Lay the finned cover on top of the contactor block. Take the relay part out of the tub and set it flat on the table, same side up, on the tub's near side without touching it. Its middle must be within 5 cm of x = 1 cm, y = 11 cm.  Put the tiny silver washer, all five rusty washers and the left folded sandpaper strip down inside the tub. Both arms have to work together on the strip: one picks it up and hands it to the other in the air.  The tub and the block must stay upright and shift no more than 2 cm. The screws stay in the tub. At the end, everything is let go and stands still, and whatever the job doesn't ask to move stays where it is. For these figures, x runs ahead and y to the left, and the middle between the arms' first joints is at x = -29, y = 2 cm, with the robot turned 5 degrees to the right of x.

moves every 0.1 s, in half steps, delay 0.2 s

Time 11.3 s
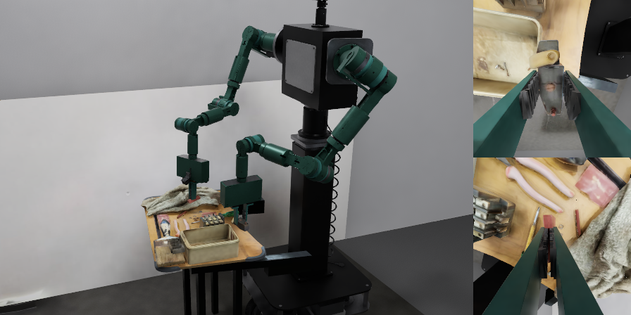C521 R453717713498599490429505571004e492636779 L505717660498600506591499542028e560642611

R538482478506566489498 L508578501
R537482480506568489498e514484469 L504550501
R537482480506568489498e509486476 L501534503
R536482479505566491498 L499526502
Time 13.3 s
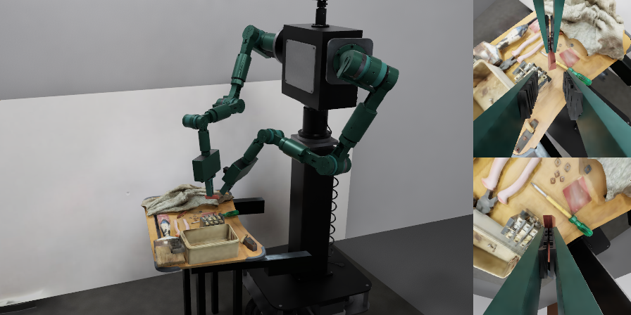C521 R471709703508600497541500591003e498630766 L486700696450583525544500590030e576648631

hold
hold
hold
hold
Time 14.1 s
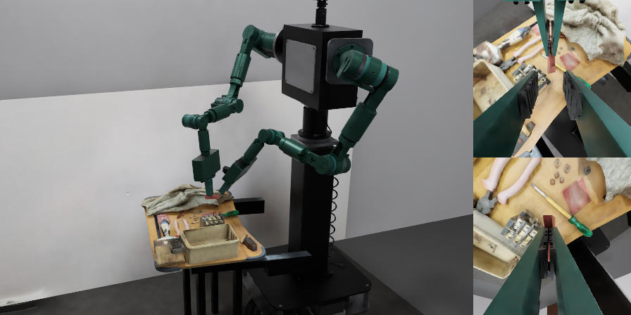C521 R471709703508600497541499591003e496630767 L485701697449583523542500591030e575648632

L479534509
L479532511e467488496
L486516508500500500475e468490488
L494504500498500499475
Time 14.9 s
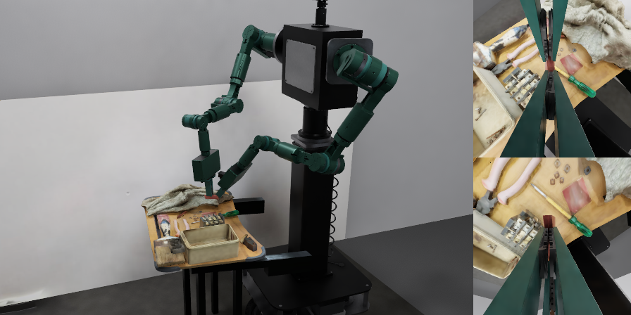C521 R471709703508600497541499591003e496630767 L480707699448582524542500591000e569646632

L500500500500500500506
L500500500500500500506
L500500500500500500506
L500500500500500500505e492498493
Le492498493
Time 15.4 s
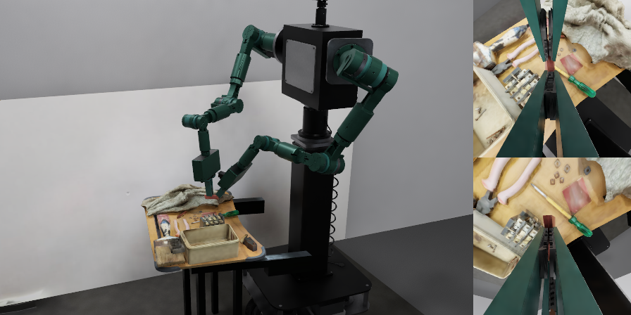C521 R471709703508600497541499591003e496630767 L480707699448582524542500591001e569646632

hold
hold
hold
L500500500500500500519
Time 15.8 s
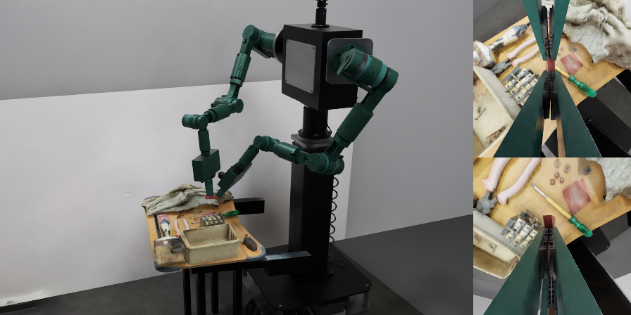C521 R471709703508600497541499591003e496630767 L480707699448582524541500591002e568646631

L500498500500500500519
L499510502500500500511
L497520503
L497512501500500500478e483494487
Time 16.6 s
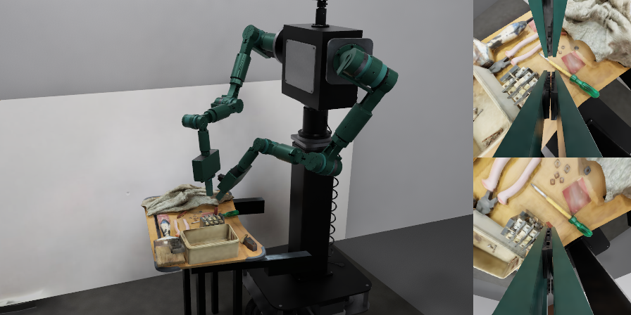C521 R471709703508600497541499591000e496630767 L480710699449583523541500591001e566645630

hold
hold
hold
hold
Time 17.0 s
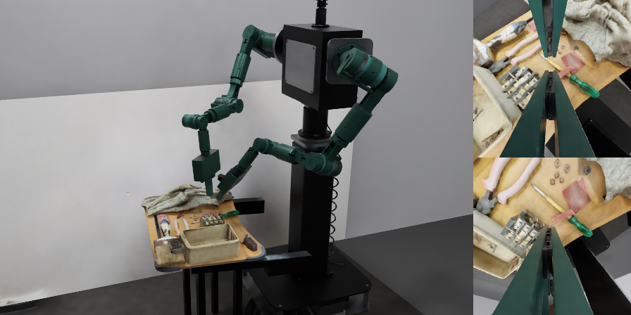C521 R471709703508600497541499591000e496630767 L480710699449583523541500591000e566645629

hold
R492500505497488501523 L508488496
R482500513496478505523 L515476493
R484506515492454510518 L540458479499500502532
R493512514491432512506 L565446464500500500532
R501514513491422514500 L580456453500500500525e550520446
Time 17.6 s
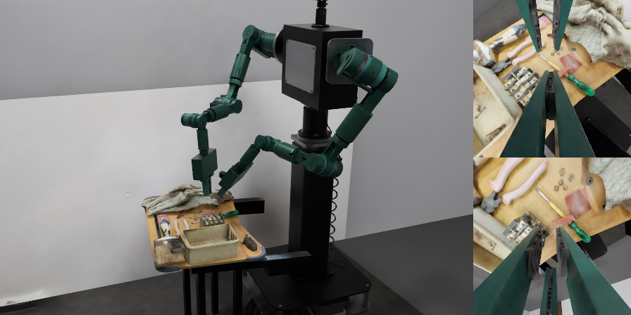C521 R469708704506600495528503596020e495632770 L483705699448582524541500591003e568646627

R505512508488418515500e478520554 L583464450500500500514
R512516507488416515500e477518556 L563480462
R512516507488416515500 L538488478
R512516507488418515500 L517494489
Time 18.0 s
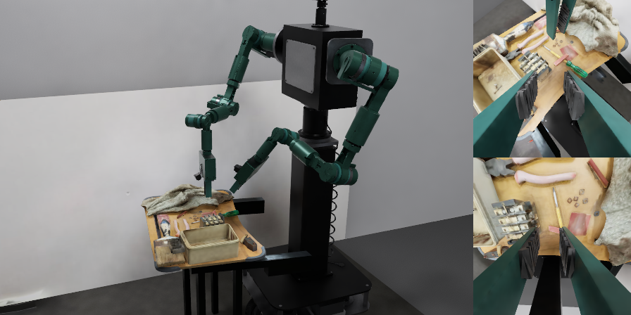C521 R469711706500599489469511594024e491636780 L498696690448582524541499591032e577649617

R511516506488418515500 L506498496
R511518504488416515500
R509518503488416515500
R507516505488420515500
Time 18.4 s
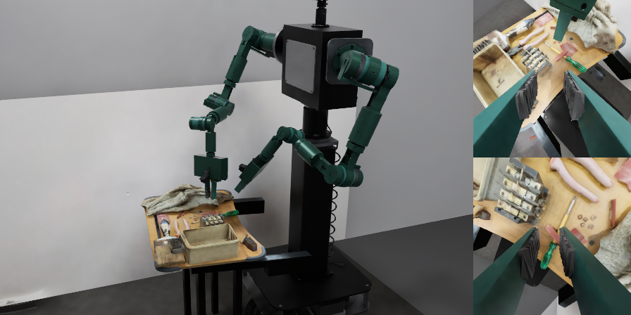C521 R472714707500598480418511556024e486638790 L501695688448582524541499591032e580650615

R507516503488422515500
R511546500491440512500
R512574496493456506500
R508564495496470505500
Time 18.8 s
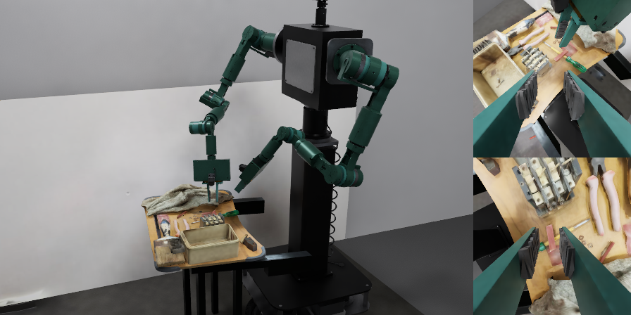C521 R474719707504596472400504499024e481638797 L501695688448582524541499591032e580650615

R505542491497482503500e519506484
R504520495499490502500e514506490
R503506499
hold
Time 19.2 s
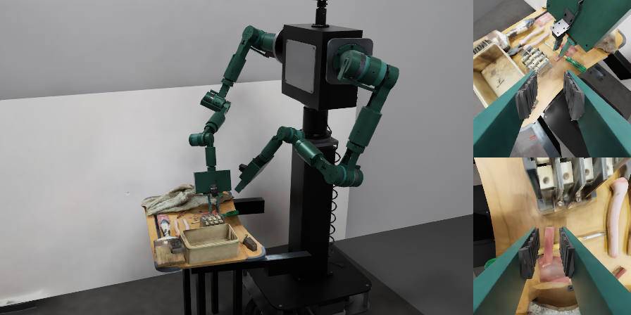C521 R475731707507595471402500478024e483638795 L501695687448582524541499591032e580650615

hold
hold
R501512492
R502526484
R505536481
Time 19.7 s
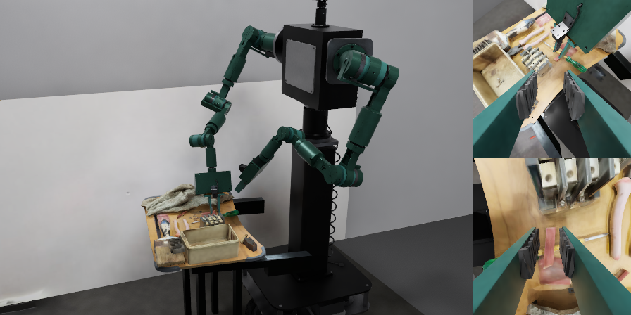C521 R476732706507595471403500478024e484638793 L501695687448582524541499591032e580650615

R503542480
R502538488
R502528494
R499514497498502499485
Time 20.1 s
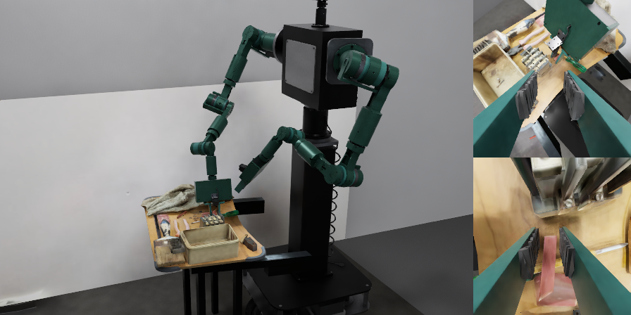C521 R476740703507596471403500478024e487637787 L501695687448582524541499591032e580650615

R501502498498500499485
R500500500500500500492
R500500500500500500500
R499502497
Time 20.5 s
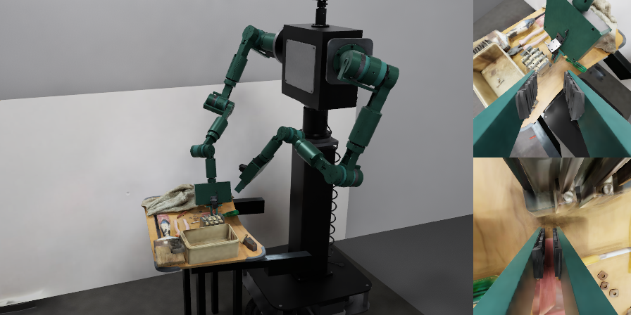C521 R476742703507595471403500478010e487636785 L501695687448582524541499591032e580650615

hold
hold
hold
hold
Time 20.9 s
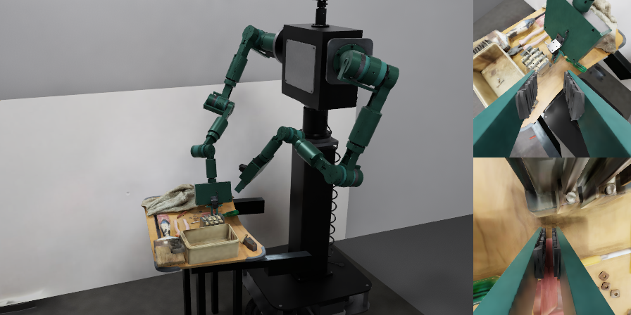C521 R476742703507595471403500477009e488637785 L501695687448582524541499591032e580650615

R500500500
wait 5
R500500500500500500492
R500500500500500500492
R498500499500500500494
R500500500500500500494
R500500500500500500494
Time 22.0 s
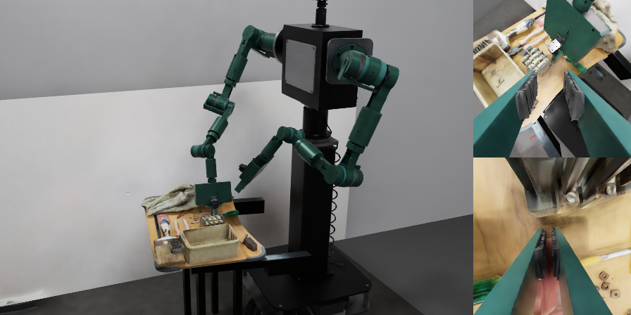C521 R476742703507595471403500477008e488637785 L501695687448582524541499591032e580650615

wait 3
R499484502
R499468502
R495438507500502500494
R492414510501506498494
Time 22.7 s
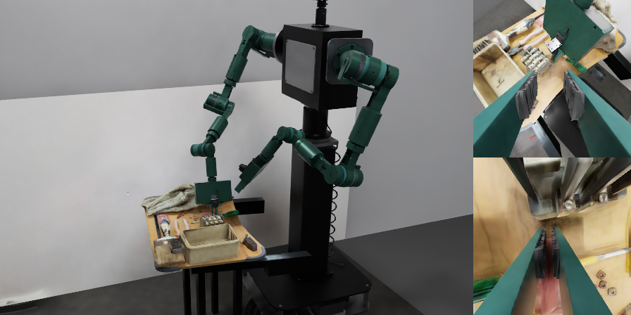C521 R476739702507595470403500478008e487637787 L501695687448582524541499591032e580650615

R489434511507538494494
R489458507511568489494
R493466502511576487494
R493466502511578487494
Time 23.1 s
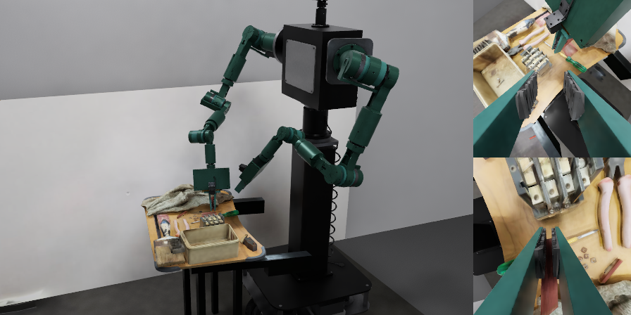C521 R474725704504596472400504499008e484637792 L501695687448582524541499591032e580650615

R493466502511578487494e534508472
R491464501511576487494e536504466
R494466500512578485494
R494468498512578485494
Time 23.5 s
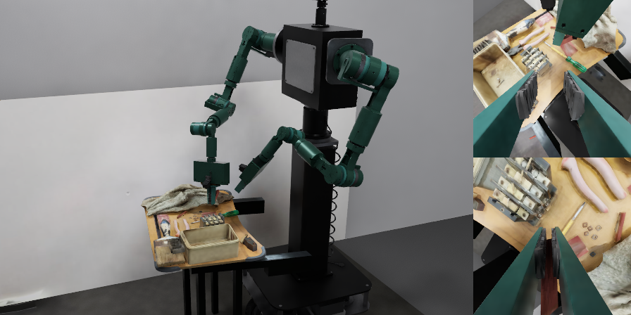C521 R472718705499598480417511555008e489639788 L501695687448582524541499591032e580650615

R495474496509578486494
R498478495509578486494
R500482494511578487494
R501486492511578487494
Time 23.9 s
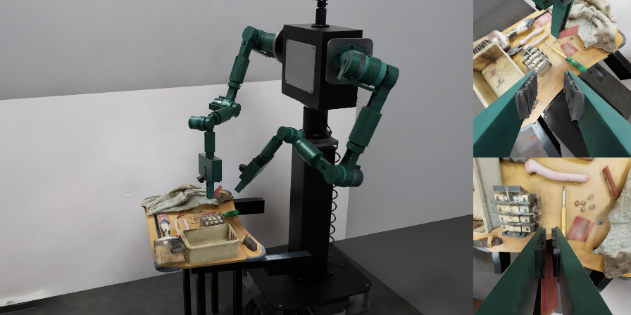C521 R471712705500599488465511593008e494637779 L501695687448582524541499591032e580650615

R501488492509574486494
R501490492509570486494
R503492493508548490494
R502494494504528495494e484486492
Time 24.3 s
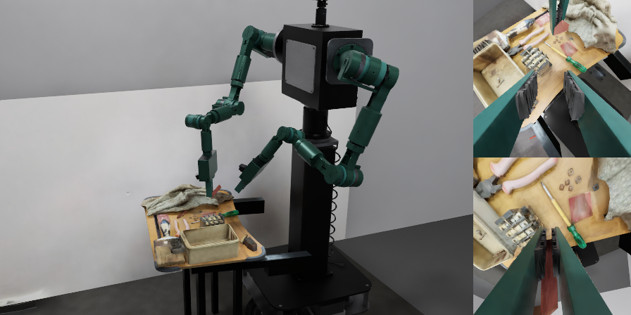C521 R471710704505600495523504597008e498633771 L501695687448582524541499591032e580650615

R501498498501514498494e484494503
hold
hold
hold
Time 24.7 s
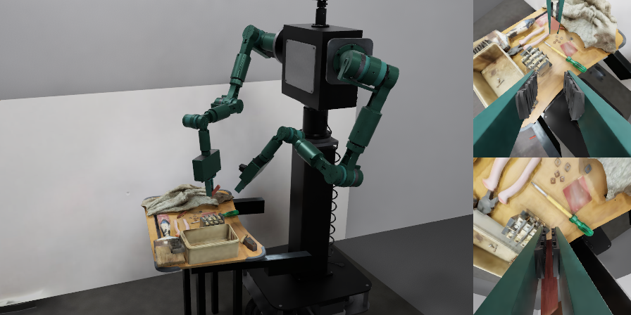C521 R472709703508600496542500591008e496631768 L501695687448582524541499591032e580650615

L483498511500500500495
L467494520500500500495
L435486538
L408482551
L425492540
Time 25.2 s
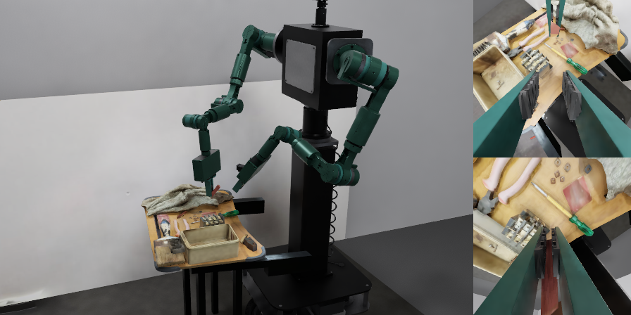C521 R472709703508600496542500591008e496631768 L497695690449583523541500591028e576649618

L454508526
L481510512
L497502503
hold
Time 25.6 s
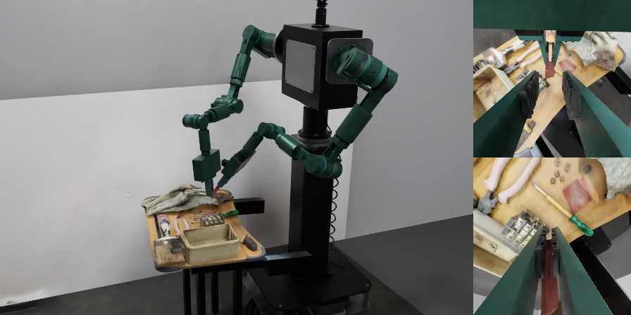C521 R472709703508600496542500591008e496631768 L484694697448582524541499591028e566645625

hold
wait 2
L492512505
L484522509
L483526511
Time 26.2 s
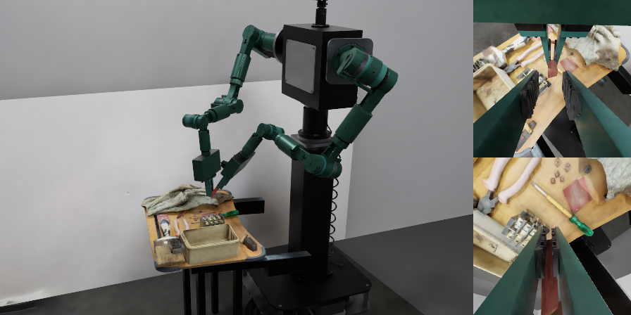C521 R472709703508600496542500591008e496631768 L483695697448582524541499591028e565645626

L482526513
L491514507500500500472e483492500
L497502503500500500472e487494495
L497498501500500500481
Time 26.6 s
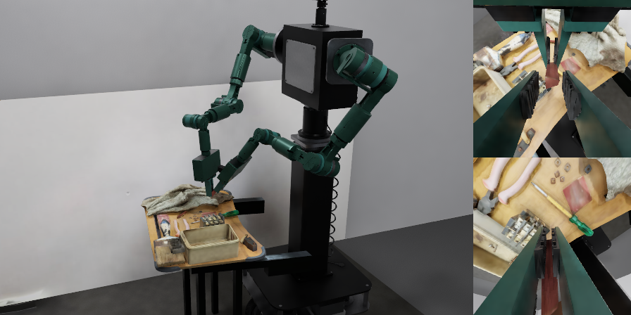C521 R472709703508600496542500591008e496631768 L480700699448582523541500591024e564644627

L500498500500500500492
L500500500500500500494
L500500500500500500494
L500500500500500500494
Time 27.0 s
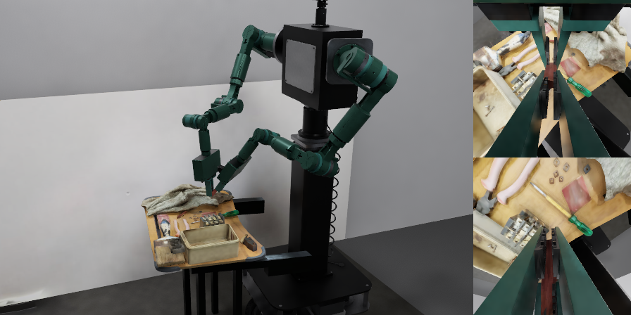C521 R472709703508600496542500591008e496631768 L480701699448583523541500591006e562643627

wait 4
R500500500500500500518
R500498500500500500518
R500500500500500500512
hold
hold
hold
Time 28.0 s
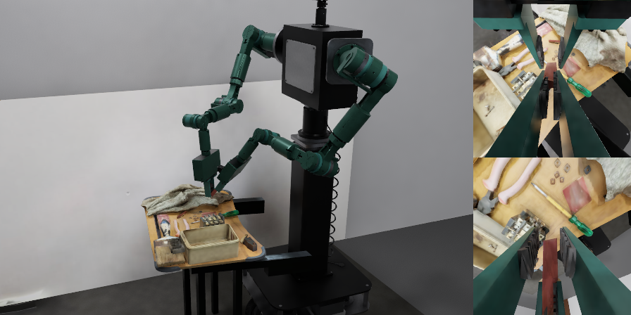C521 R471708703508600496541500591025e496631768 L480701699448583523541500591006e562643627

hold
R485500507 L508486496
R467500515 L517474494
R457508518499476504494 L512484457500496504495
R457516518495452509494 L503500422503492510495
R467522513491434514500 L490522400504488512495
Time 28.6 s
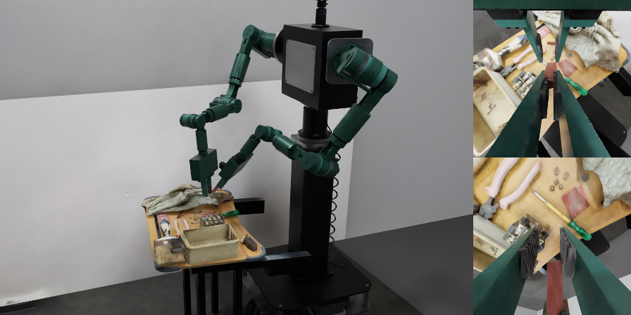C521 R467709705508600496538500593024e494631770 L482696699447582524541500591006e564644625

R480526508487420517500 L479540390504488512494
R487530506487416517500e477518551 L478542387503488514495
R487530506488416515500e475514550 L478542387503486514495
R486530508488416515500 L477548391503486514495
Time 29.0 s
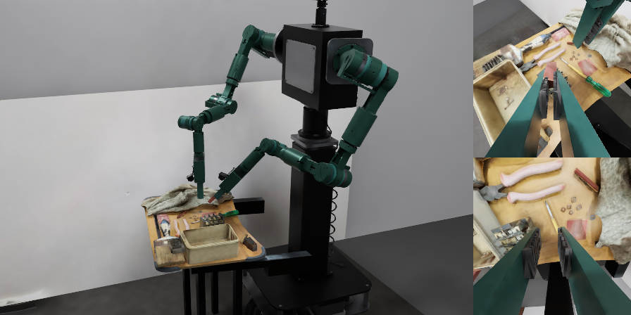C521 R461713707501600491485509598021e489633777 L479701678438576522534500594006e573648611

R487528506487416517500 L475550395505486515495
R487530506487416517500 L473572424503492510495
R487530506487416517500 L469594452500496504495
R489528507487416517500 L472584483
